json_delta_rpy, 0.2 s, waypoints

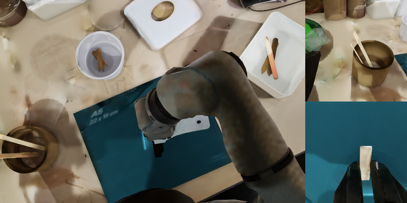R 191 -32 14, 0 -1 -100, -97 25 0, 8. L 156 293 182, 92 -31 -25, -31 -95 3, 82. Camera 139 -50 856, 13 2 -99, -41 -91 -7

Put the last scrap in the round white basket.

{"right": {"position": {"x": -2.5, "y": 0.2, "z": 7.2}, "rotation": {"roll": 0.3, "pitch": 0.7, "yaw": -0.5}, "grip": 0.00}, "left": {"position": {"x": 0.0, "y": -0.1, "z": 0.0}, "rotation": {"roll": 0.0, "pitch": 0.0, "yaw": -0.1}}}
